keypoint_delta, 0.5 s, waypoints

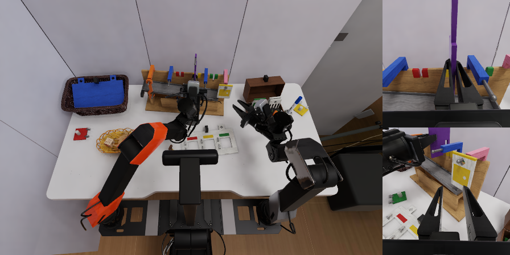R 184 656 484, -67 0 74, 74 0 67, 27. L 16 620 594, 8 -17 98, 100 1 -8, 6. Camera 855, 0 87 50, 100 0 0

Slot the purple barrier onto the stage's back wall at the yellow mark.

R499500500498500496504500502 L504505517494502501506502500
